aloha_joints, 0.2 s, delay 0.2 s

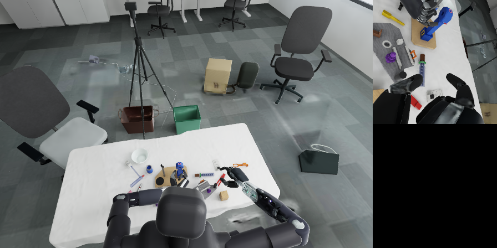R joints -49 -97 63 -108 -19 -8 -20, 354 -249 207, 47 65 -60, 80 -2 60, 39, tips 17 11 127, 21 79 147, 6 38 86, -11 34 83, -29 33 81. L joints -63 17 -72 -83 -134 -3 -46, 421 -12 132, 100 7 -1, 7 -100 -3, 37, tips -35 5 128, -35 73 145, -11 34 84, 6 36 82, 22 39 80. Camera -67 -34 1186, 63 -3 -78, -5 -100 0
[-1.106, 0.289, -1.254, -1.454, -2.339, -0.055, -0.797, 0.38, -0.035, 0.005, 0.128, -0.035, 0.073, 0.145, -0.011, 0.034, 0.084, 0.006, 0.036, 0.082, 0.022, 0.039, 0.080, -0.848, -1.688, 1.108, -1.884, -0.340, -0.139, -0.356, 0.39, 0.017, 0.011, 0.127, 0.021, 0.079, 0.147, 0.006, 0.038, 0.086, -0.011, 0.034, 0.083, -0.029, 0.033, 0.081]

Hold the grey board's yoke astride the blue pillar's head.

[-0.963, 0.379, -1.137, -1.665, -2.331, -0.014, -0.781, 0.47, -0.035, 0.005, 0.128, -0.034, 0.072, 0.145, -0.011, 0.034, 0.084, 0.006, 0.036, 0.082, 0.022, 0.039, 0.080, -1.005, -1.530, 1.078, -1.684, -0.347, -0.133, 0.368, 0.37, 0.017, 0.011, 0.127, 0.021, 0.079, 0.147, 0.006, 0.038, 0.086, -0.011, 0.034, 0.083, -0.029, 0.033, 0.081]
